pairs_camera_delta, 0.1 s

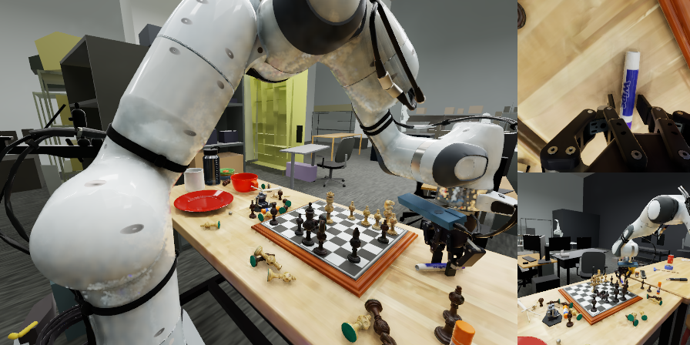R 455 231 525, 1 97 23, -5 -23 97, 35. Camera 370, 0 -97 -25

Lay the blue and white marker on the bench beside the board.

position x=-3 y=+1 z=+1 rotation rx=+0.7 ry=+0.1 rz=+0.4 grip=+1
